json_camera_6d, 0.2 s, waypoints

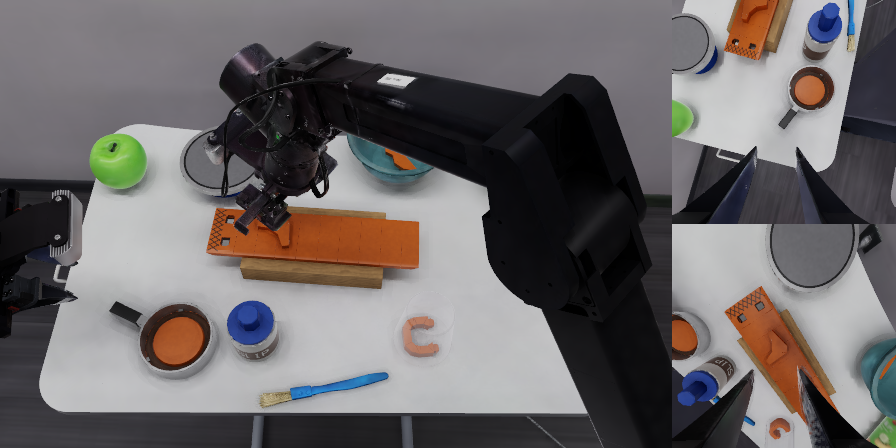R -66 -24 718, -18 40 90, 58 -69 43, 47. L -312 63 662, 46 36 81, 22 84 -49, 40. Camera 708, -1 -53 -85
{"right": {"position": [-0.066, -0.024, 0.718], "rotation": [-0.791, -0.601, 0.111, 0.584, -0.690, 0.428], "gripper": 0.047}, "left": {"position": [-0.312, 0.063, 0.662], "rotation": [0.859, -0.404, -0.313, 0.216, 0.842, -0.494], "gripper": 0.040}}

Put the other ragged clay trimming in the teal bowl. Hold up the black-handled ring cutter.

{"right": {"position": [-0.066, -0.023, 0.720], "rotation": [-0.789, -0.603, 0.118, 0.589, -0.687, 0.425], "gripper": 0.048}, "left": {"position": [-0.306, 0.074, 0.670], "rotation": [0.826, -0.338, -0.452, 0.034, 0.829, -0.558], "gripper": 0.040}}
